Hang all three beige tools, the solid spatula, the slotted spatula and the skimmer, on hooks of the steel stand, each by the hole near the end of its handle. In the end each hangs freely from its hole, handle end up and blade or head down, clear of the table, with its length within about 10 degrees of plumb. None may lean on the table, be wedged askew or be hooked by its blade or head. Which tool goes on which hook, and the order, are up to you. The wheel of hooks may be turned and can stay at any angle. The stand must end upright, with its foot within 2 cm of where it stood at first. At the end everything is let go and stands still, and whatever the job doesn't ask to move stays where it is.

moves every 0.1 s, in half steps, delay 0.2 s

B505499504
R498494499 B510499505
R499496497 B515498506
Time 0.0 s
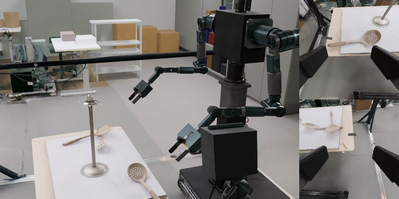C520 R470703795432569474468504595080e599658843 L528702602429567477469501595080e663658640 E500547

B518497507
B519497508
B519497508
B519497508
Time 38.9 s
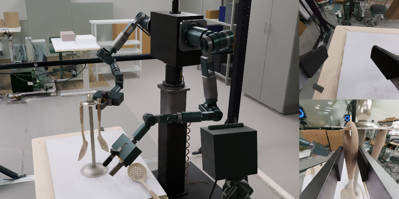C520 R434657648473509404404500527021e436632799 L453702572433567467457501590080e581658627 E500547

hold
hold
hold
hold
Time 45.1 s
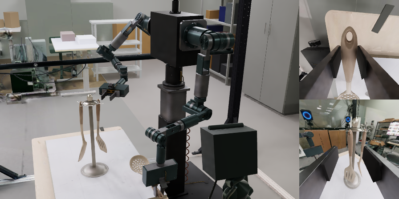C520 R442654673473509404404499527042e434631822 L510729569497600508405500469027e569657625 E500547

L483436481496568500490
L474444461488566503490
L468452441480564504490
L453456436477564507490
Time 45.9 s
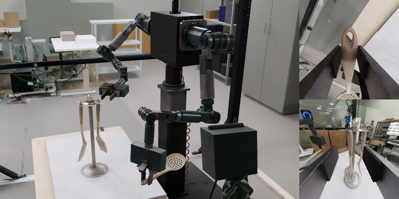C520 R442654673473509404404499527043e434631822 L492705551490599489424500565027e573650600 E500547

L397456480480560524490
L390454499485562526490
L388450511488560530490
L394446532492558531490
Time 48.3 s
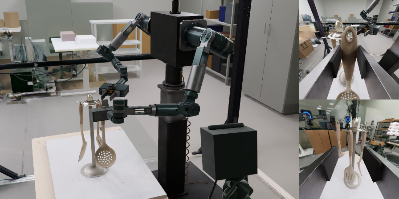C520 R442654673473509404404499527043e434631822 L444646617465519592593500536026e545635586 E500547

L489506499
L478512500501500503490
L470514503503500504490
L469514510506500505490
L467516513508500506490
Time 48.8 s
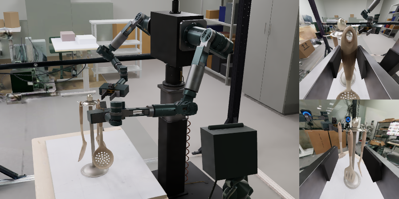C520 R442654673473509404404499527043e434631822 L439649617464518592593501536026e542634587 E500547

L472514518509500504490
L477510520510500502490
L484506519507500503490
L490502515505500503490
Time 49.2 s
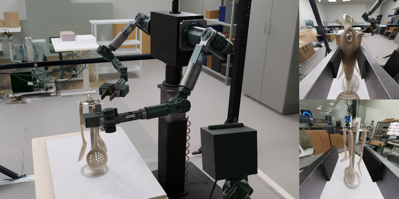C520 R442654673473509404404499527043e434631822 L434652621464510593593502536026e536632590 E500547

L493502514
L496502514504500502490
L496504514
L496504514504502502490
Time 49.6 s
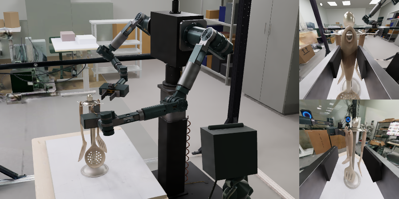C520 R442654673473509404404499527043e434631822 L432653624464507593593503536026e533632593 E500547

L496504514
L492504512504500502490
L496502509
L497502505
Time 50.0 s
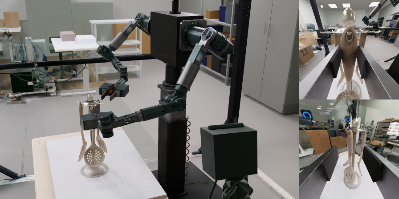C520 R442654673473509404404499527043e434631822 L431654627464504593593503536026e532632594 E500547

hold
hold
hold
hold
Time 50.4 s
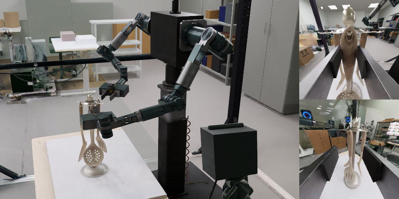C520 R442654673473509404404499527043e434631822 L430654627464504593593503536026e531632595 E500547

L500500500500500500518
L500500500500500500518
L500500500500500500509
hold
hold
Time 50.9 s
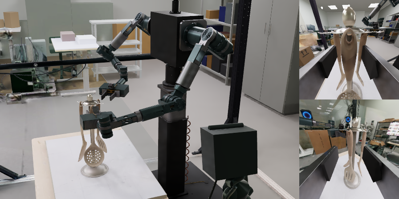C520 R442654673473509404404499527043e434631822 L430654627464504593593503536045e531632595 E500547

hold
L503500495
L505498489
L509496476
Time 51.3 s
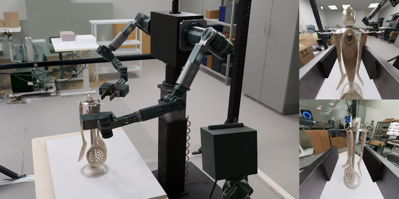C520 R442654673473509404404499527043e434631822 L430654627464503593593503536044e531632594 E500547

L513496464
L520494452500488500500
L528494445500476500500
L536500451501472498500
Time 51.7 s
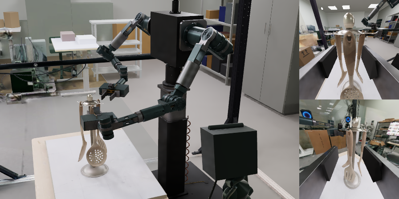C520 R442654673473509404404499527043e434631823 L433652621461503592592503539044e536634594 E500547

L536500457501470498500
L526502473500478500500
L518504486500486500500
L508502493500494500500
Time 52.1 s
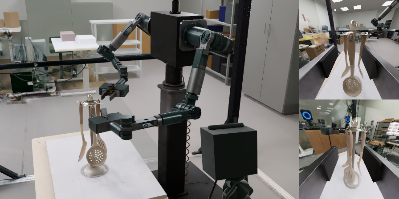C520 R442654673473509404404499527043e434631823 L439652611443503582582502557044e551643596 E500547

L503502499
hold
hold
hold
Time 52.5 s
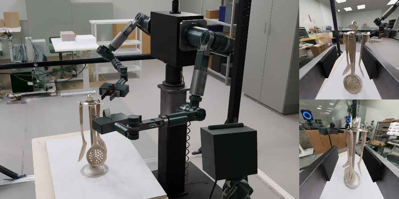C520 R442654673474509404404499526043e434631822 L440652610441503581581503559044e555646597 E500547

hold
hold
hold
hold
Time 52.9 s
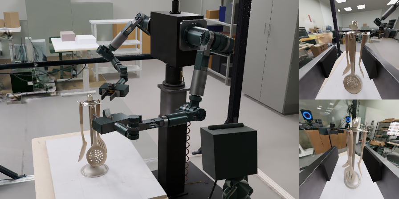C520 R442654673474509404404499526043e434631822 L440652610441503581581503559044e555646597 E500547

hold
hold
hold
hold
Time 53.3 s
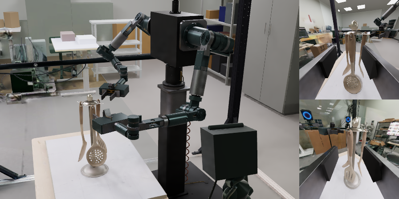C520 R442654673474509404404499526043e434631822 L440652610441503581581503559044e555646597 E500547

hold
hold
hold
hold
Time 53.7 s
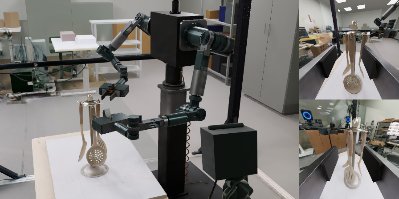C520 R442654673474509404404499526043e434631822 L440652610441503581581503559044e555646597 E500547

done
